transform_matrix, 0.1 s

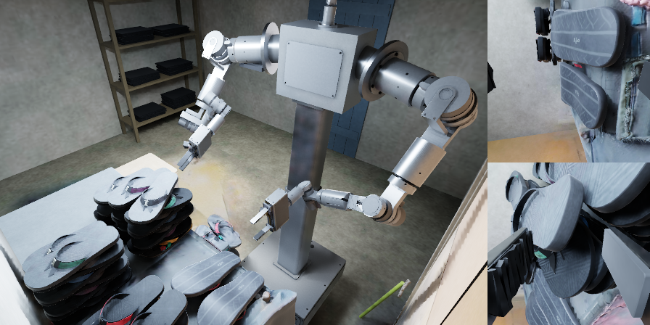R 512 -248 256, 88 2 -47, -41 -48 -78, 46. L 450 91 84, 98 -9 -17, -17 3 -98, 96. Camera 1061 580 928, -61 -55 -56, -67 74 0
right matrix: 0.243 -0.408 0.880 0.512 -0.878 -0.479 0.020 -0.248 0.413 -0.777 -0.475 0.256; gripper: 0.046
left matrix: -0.095 -0.171 0.981 0.450 -0.995 0.029 -0.091 0.091 -0.013 -0.985 -0.173 0.084; gripper: 0.096

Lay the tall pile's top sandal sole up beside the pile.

right matrix: 0.182 -0.356 0.916 0.516 -0.929 -0.367 0.042 -0.248 0.321 -0.859 -0.398 0.247; gripper: 0.044
left matrix: -0.095 -0.171 0.981 0.450 -0.995 0.030 -0.091 0.091 -0.014 -0.985 -0.173 0.084
